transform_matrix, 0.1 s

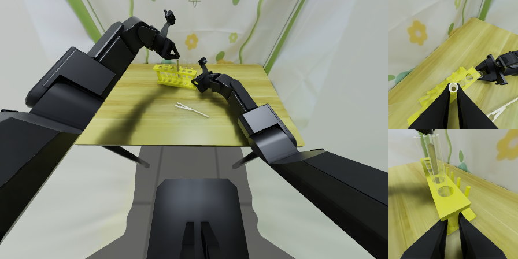R 734 21 45, 61 69 -38, 75 -66 0, 20. L 759 103 159, 45 -59 -66, -79 -61 0, 12. Base. Camera 217 26 426, 49 -1 -87, 0 -100 1
right matrix: 0.250 0.750 0.613 0.734 0.285 -0.662 0.694 0.021 0.925 0.001 -0.379 0.045; gripper: 0.020
left matrix: 0.408 -0.792 0.454 0.759 -0.524 -0.610 -0.594 0.103 0.747 0.005 -0.664 0.159; gripper: 0.012
base: 0.000 0.000 0.000

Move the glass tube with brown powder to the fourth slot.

right matrix: 0.250 0.751 0.612 0.734 0.285 -0.661 0.694 0.022 0.925 0.001 -0.379 0.045; gripper: 0.015
left matrix: 0.401 -0.793 0.459 0.760 -0.522 -0.610 -0.596 0.103 0.752 0.000 -0.659 0.155; gripper: 0.007
